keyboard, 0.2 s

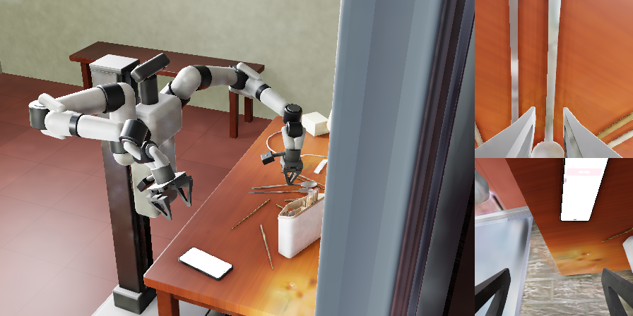R -165 925 1370, 35 91 -24, 57 0 82, 80. L 186 1102 1820, -7 100 -1, -9 0 100, 25. Base. Camera 1133, 0 49 87, 100 0 0

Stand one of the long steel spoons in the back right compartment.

L> e1
